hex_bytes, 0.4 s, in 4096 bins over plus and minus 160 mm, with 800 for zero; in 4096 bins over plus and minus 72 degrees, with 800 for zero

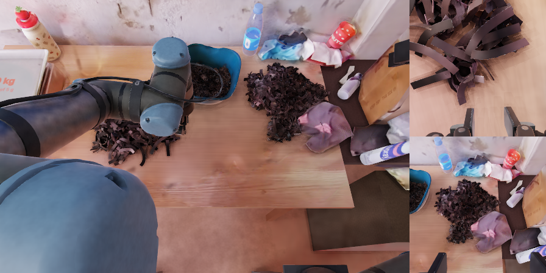R 338 320 287, -1 86 51, 100 0 1, 88. L -63 713 379, 0 100 1, 17 -1 99, 35. Camera 753, 0 90 43, 100 0 0

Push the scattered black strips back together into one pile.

800800800800800800000ACF80A88C7FE800816976
